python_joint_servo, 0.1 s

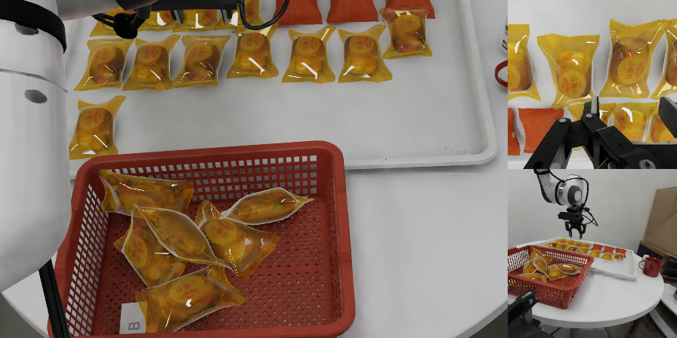R joints 13 58 -5 -79 8 152 -2, 777 130 107, 24 6 -97, -12 99 3, 64. Camera -97 -209 855, 61 21 -76, 19 -97 -12
arm.servo_j([0.226, 1.019, -0.085, -1.374, 0.132, 2.644, -0.033])
arm.gripper.move(0.064)

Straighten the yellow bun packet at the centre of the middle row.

arm.servo_j([0.188, 0.974, -0.087, -1.447, 0.124, 2.672, -0.101])
